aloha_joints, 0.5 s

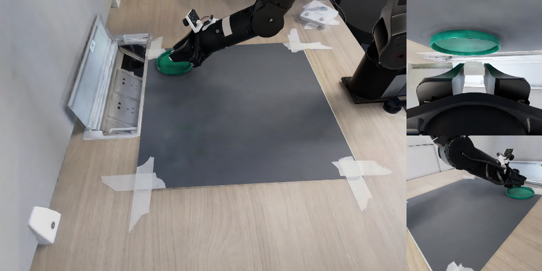R joints -16 110 -34 1 -40 -1, 409 -122 44, 83 -25 -50, 29 96 -1, 24. Camera 377 412 430, -2 -60 -80, -100 7 -2
[-0.286, 1.912, -0.598, 0.011, -0.697, -0.011, 0.24]

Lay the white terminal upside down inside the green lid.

[-0.313, 2.036, -0.584, 0.001, -0.938, -0.001, 0.12]
